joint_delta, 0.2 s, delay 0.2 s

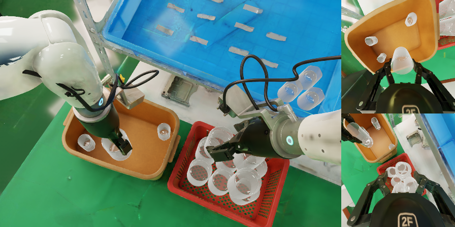R joints 142 -68 -115 67 -53 -62 66, 485 -51 224, 16 36 -92, 86 -51 -5, 85. L joints -138 64 111 -74 73 82 -112, 400 204 159, 0 -2 -100, -36 -93 2, 66. Camera 248 -7 886, 36 13 -92, 35 -94 0

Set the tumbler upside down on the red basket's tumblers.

R482617546529563478435510 L443402444492417537566459
